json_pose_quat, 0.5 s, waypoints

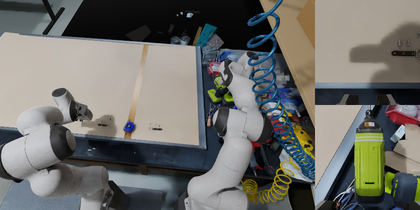R 716 -472 227, 15 8 -98, 44 -90 0, 69. L 371 483 153, 0 0 -100, -1 -100 0, 19. Camera -127 -40 1154, 55 3 -83, 9 -100 2
{"right": {"position": [0.716, -0.472, 0.227], "rotation": [0.022, -0.971, -0.224, -0.084], "gripper": 0.069}, "left": {"position": [0.371, 0.483, 0.153], "rotation": [0.000, -1.000, 0.003, 0.001], "gripper": 0.019}}

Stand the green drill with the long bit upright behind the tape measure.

{"right": {"position": [0.772, -0.444, 0.192], "rotation": [0.022, -0.966, -0.241, -0.084], "gripper": 0.078}}
